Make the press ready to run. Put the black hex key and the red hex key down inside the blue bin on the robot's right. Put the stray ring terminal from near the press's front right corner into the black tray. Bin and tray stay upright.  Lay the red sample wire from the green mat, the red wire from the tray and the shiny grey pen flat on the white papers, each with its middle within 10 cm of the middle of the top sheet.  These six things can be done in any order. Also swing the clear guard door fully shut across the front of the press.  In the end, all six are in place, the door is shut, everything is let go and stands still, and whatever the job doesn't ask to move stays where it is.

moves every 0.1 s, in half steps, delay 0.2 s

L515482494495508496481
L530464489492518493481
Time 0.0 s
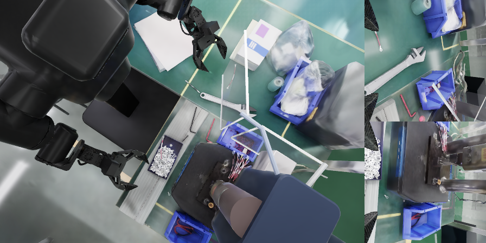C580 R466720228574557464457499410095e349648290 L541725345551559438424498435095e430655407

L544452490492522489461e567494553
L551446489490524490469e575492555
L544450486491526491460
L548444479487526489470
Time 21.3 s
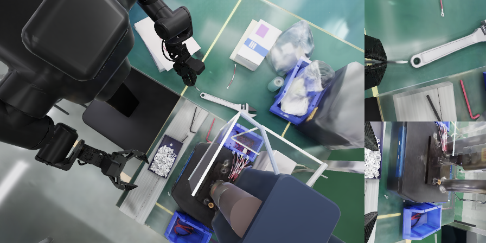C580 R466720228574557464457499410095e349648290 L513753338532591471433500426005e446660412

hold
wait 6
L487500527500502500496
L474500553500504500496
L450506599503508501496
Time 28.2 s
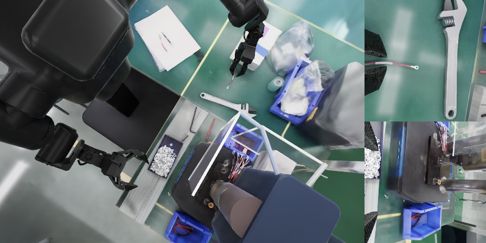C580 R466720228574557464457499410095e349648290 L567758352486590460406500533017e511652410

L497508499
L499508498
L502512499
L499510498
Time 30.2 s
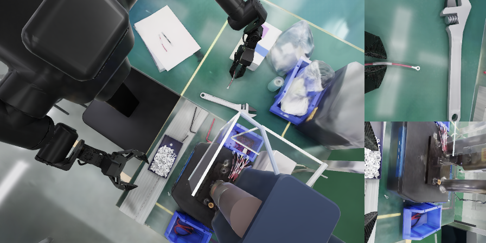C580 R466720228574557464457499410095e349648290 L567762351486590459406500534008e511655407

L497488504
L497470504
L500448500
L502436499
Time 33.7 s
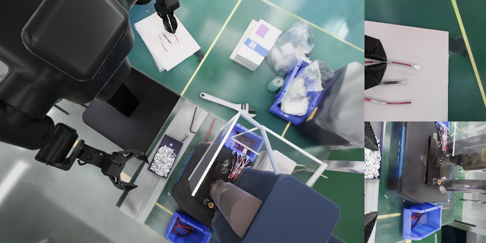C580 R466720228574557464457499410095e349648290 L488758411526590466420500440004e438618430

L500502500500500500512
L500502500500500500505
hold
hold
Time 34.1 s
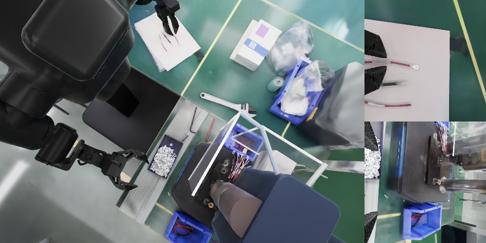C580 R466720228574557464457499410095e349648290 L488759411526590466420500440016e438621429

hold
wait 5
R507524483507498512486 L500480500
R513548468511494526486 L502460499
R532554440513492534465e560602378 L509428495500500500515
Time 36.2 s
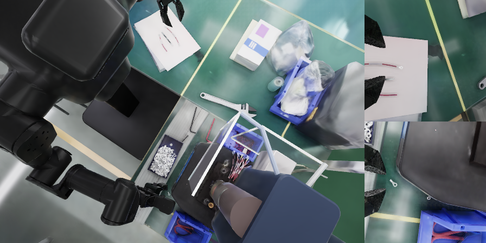C580 R480756206532594489467500406025e393677242 L492735409526590466420500440050e436598429

hold
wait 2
R504504498502504499500
R505510497501508497500
R508510498499508498500
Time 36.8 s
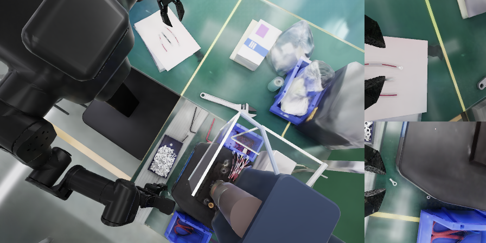C580 R480756206532594489466500406025e393677242 L492735409526590466420500440050e436598429

R506512499500508500500
R508512498500510500500
R510508497500510500500
R509508500502510499500e510502502
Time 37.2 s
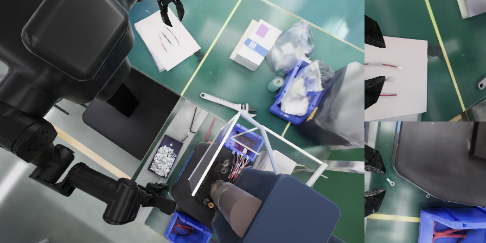C580 R481759205532594487461500408025e395678244 L492735409526590466420500440050e436598429

R510510497502510499500e508500498
R504510491500508500500
R504506495
R503504501
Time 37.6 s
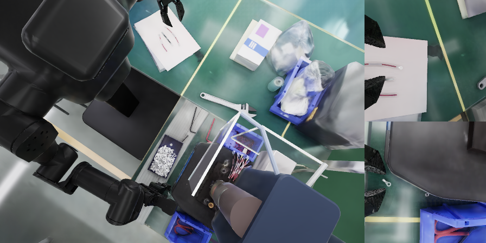C580 R483761205531594485456501410025e397679245 L492735409526590466420500440050e436598429

R502504499
R499506498e493494486
R500506500e492494484
R495506496
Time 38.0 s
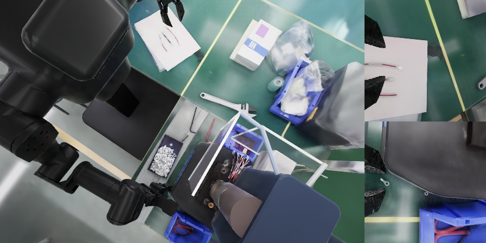C580 R483762205531594485454501411025e398679245 L492735409526590466420500440050e436598429

R500500500
R500500500
hold
hold
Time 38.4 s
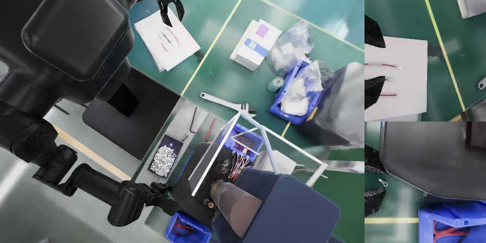C580 R484762205531594485454501411025e397679243 L492735409526590466420500440050e436598429

R500502500500500500474
R500504500500500500474
R499504503502500499483
R497506506502500499493
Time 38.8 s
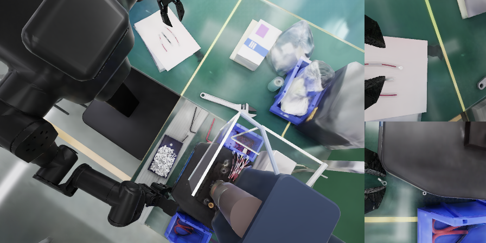C580 R484761204531594484454500411012e397679243 L492735409526590466420500440050e436598429

R494488506501500502493
R494470506501500502493
R502448499e496496488
R503438496e498494488
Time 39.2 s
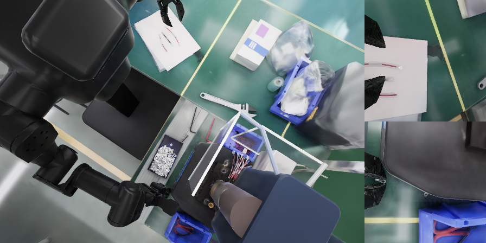C580 R483760205531594485455501411007e397679243 L492735409526590466420500440050e436598429

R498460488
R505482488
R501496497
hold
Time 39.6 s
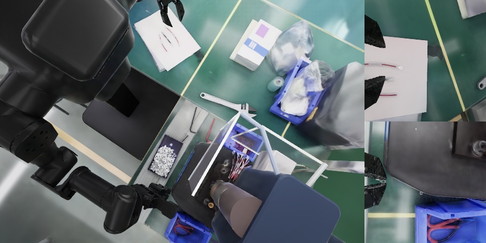C580 R484752205531594485454501411000e397678242 L492735409526590466420500440050e436598429

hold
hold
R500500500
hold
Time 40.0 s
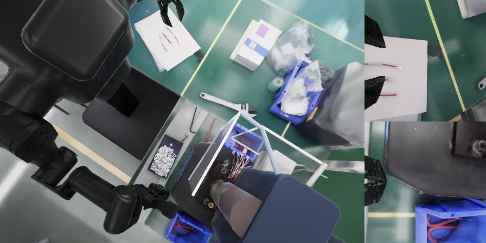C580 R484751205531594485454501411000e397677239 L492735409526590466420500440050e436598429

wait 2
R499502498503488505514
R497504499505476509506
R496506488502460517506
R493510488503448523500
R491506478499442528506e547408366
R490504469494442528505e561404384
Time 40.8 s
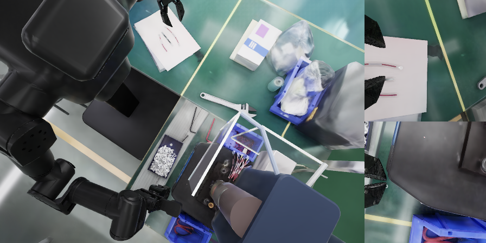C580 R483753207526596496474503403005e400672229 L492735409526590466420500440050e436598429

R491502466493450524507
R497500468491456518505
R499498480493468513505
R498498483494480510500
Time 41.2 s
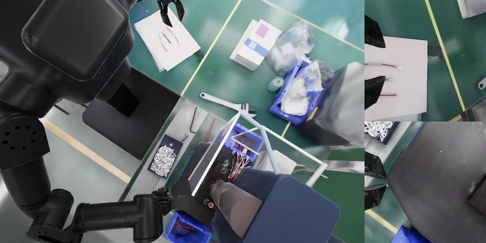C580 R482756206509600503512502401011e410657210 L492735409526590466420500440050e436598429

R500498491498490505500
R499500494
R500500496
R497500495
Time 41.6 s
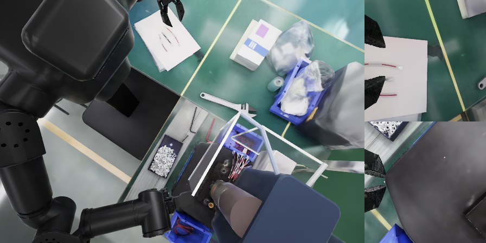C580 R482755204503600501525500403014e415652207 L492735409526590466420500440050e436598429

R498500496
R496500497
hold
hold
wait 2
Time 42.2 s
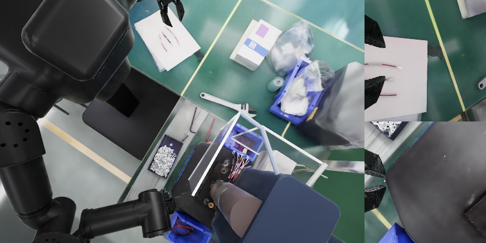C580 R482755204503600501525500403015e415652206 L492735409526590466420500440050e436598429

R500506500
R499512498
R498514501
R497514504
R497516506
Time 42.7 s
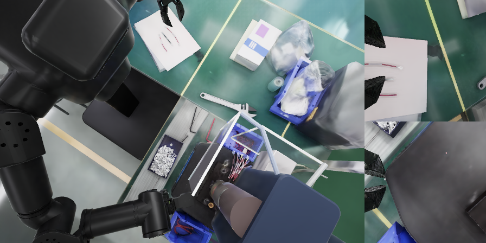C580 R482756203503600501525500403015e415652207 L492735409526590466420500440050e436598429

R497514506
R498514505
R500516504
R498516505
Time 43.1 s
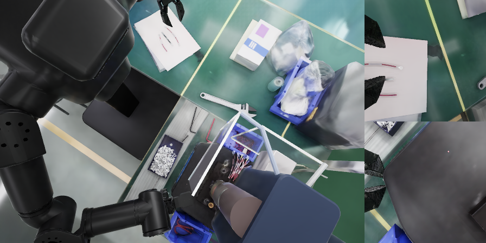C580 R481759203503600501525500403015e415653207 L492735409526590466420500440050e436598429

R498512505
R498508505e504492495
R500508504e506492494
R498504496
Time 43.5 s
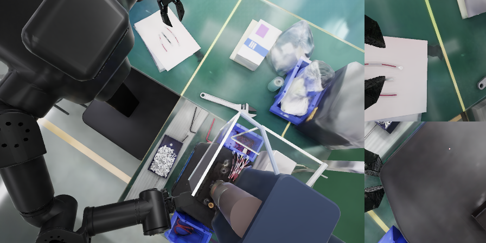C580 R481761203503600501525500403015e416653208 L492735409526590466420500440050e436598429

R497506499
R498506501
R500500500
hold
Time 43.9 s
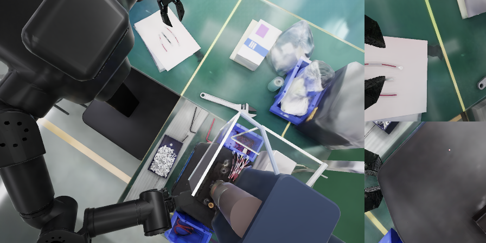C580 R481762203503600501525500403015e417653207 L492735409526590466420500440050e436598429

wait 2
R500502500500500500485
R500504500500500500485
R499504503500500500491
R497504504
R497486504
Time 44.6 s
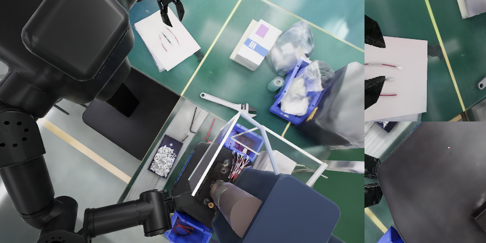C580 R482762203503600501525500403004e417652207 L492735409526590466420500440050e436598429

R497470504
R504448498
R506436494
R509458495
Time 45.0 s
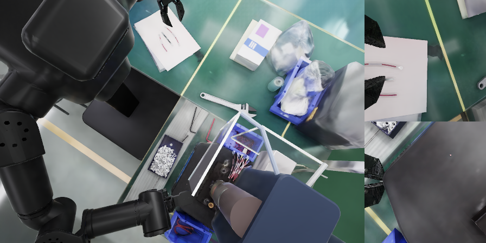C580 R480758204502600502525501403004e416651206 L492735409526590466420500440050e436598429

R507484496
hold
hold
hold
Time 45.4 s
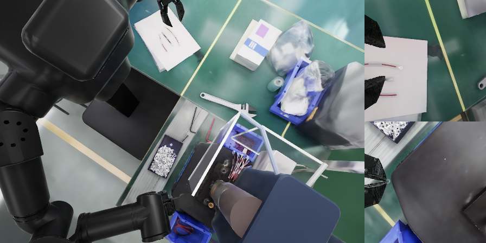C580 R481751203503600501525500403004e414649204 L492735409526590466420500440050e436598429

R480492517500492500497
R459486538500486500497
R431480571500472500497
R414476598500462500497
R426482625501450502497
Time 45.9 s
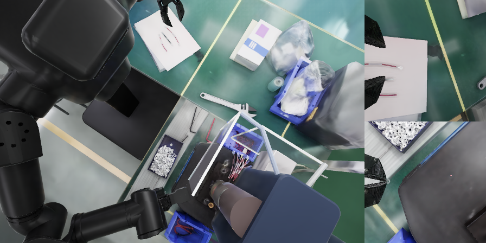C580 R476749209504600501533500405004e410648203 L492735409526590466420500440050e436598429

R450488637502442504497
R495492645503438501497
R531494644502438499497
R573496629502442499497
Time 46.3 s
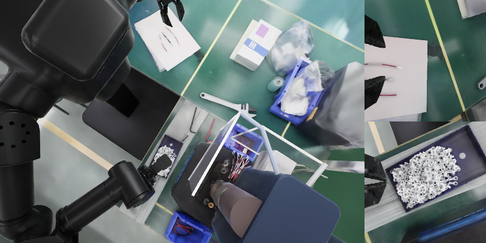C580 R464746233502600502564500423004e407646203 L492735409526590466420500440050e436598429

R602496611501448497497
R609508573500462496497
R594522554499472498497e614478537
R552534522497486499497e569488527
